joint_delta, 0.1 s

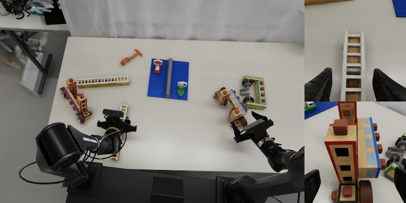R joints -45 103 -17 -73 -58 -7, 292 -341 91, 81 33 -48, 50 -83 26, 93. L joints -49 95 -13 -59 -36 16, 248 192 54, 70 -1 -71, -2 -100 -1, 51. Camera -38 35 950, 39 3 -92, 11 -99 2

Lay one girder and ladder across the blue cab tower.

R543531486565500468501 L529547490582474437501
